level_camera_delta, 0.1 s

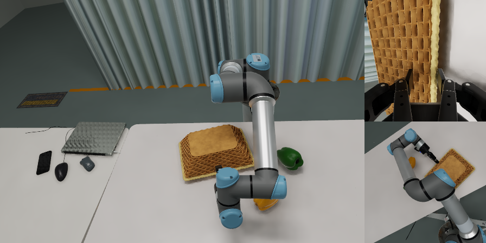R -42 996 661, -9 42 90, 4 91 -41, 42. Camera 1039, -15 70 70, 98 20 0

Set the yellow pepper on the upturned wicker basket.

R501497492492500499499
